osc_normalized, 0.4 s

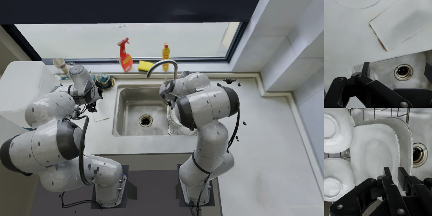R 450 -143 262, -9 18 -98, 0 98 18, 20. L 410 334 390, 0 0 -100, 97 -25 0, 89. Camera -147 -45 1421, 46 -1 -89, -2 -100 1

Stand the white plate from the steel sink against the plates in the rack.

[-0.002, -0.001, -0.001, 0.001, 0.005, 0.000, 0.55, 0.000, 0.000, 0.000, 0.000, 0.000, 0.000, -0.99]
